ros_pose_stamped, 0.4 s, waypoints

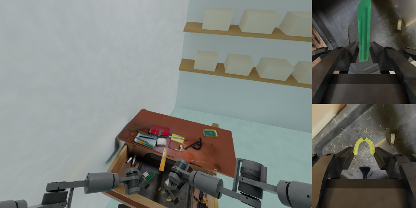R 319 -85 31, -1 -1 -100, 82 57 -1, 48. L 399 87 41, 13 -11 -98, -75 -66 -3, 26. Base. Camera 108 1 1084, 71 0 -70, -1 -100 -1
right_pose: {position: {x: 0.3191, y: -0.0855, z: 0.0308}, orientation: {x: -0.465, y: -0.885, z: 0.004, w: 0.002}}
right_gripper: {position: 0.0484}
left_pose: {position: {x: 0.3987, y: 0.0867, z: 0.0412}, orientation: {x: 0.906, y: -0.414, z: 0.084, w: 0.022}}
left_gripper: {position: 0.0260}
base: {forward: 0.0000, left: 0.0000, turn_left: 0.000}

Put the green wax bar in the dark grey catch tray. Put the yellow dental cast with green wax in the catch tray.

right_pose: {position: {x: 0.3188, y: -0.0854, z: 0.0283}, orientation: {x: -0.466, y: -0.885, z: 0.004, w: 0.002}}
right_gripper: {position: 0.0452}
left_pose: {position: {x: 0.3999, y: 0.0886, z: 0.0342}, orientation: {x: 0.907, y: -0.412, z: 0.084, w: 0.021}}
left_gripper: {position: 0.0229}
